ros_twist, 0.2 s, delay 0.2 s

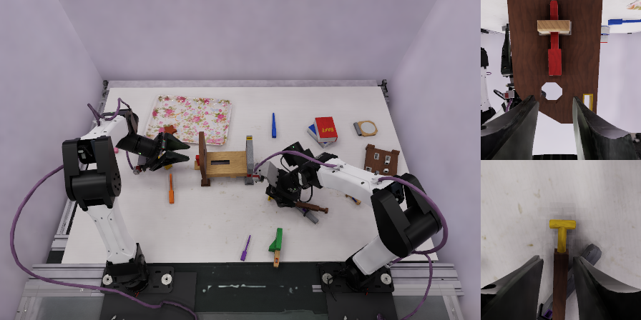R 236 -107 38, 9 47 -88, 97 -24 -3, 30. L 350 192 122, 2 -79 -61, 100 3 0, 37. Camera -189 24 952, 53 -1 -85, 0 -100 0

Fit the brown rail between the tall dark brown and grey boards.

right_twist: {linear: {x: 0.000, y: -0.003, z: 0.000}, angular: {x: 0.02, y: -0.01, z: -0.02}}
right_gripper: {position: 0.030}
left_twist: {linear: {x: 0.000, y: 0.000, z: 0.000}, angular: {x: 0.00, y: 0.00, z: 0.00}}
left_gripper: {position: 0.037}
